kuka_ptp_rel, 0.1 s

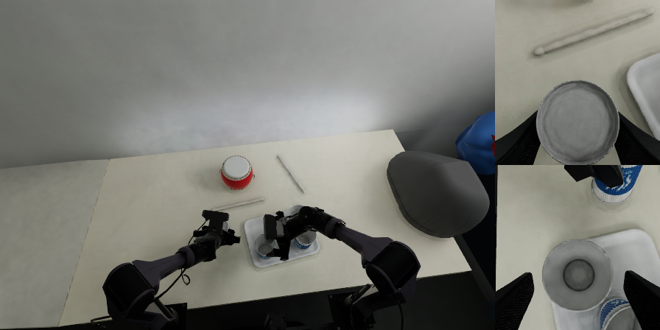R joints 25 91 -49 44 44 -85, 213 -46 125, 0 53 -85, 100 -3 -3, 88. L joints -47 87 -36 57 23 -81, 275 128 87, 56 -11 -82, -21 -98 -1, 63. Camera -104 32 1067, 56 -2 -83, -5 -100 -2

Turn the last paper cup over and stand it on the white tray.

R: PTP_REL {A1 -2.59, A2 0.05, A3 -1.11, A4 2.55, A5 3.62, A6 4.04}
R: GRIP(99.8)
L: PTP_REL {A1 0.50, A2 -2.04, A3 -2.75, A4 -6.32, A5 3.09, A6 5.92}
L: GRIP(51.3)
